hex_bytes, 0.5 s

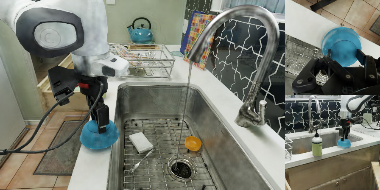R -120 334 419, 0 100 1, -49 -1 87, 66. Camera 394, 2 48 88, 100 -3 0

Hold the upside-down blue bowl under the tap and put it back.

45D74A7D27F85E37F1B6C
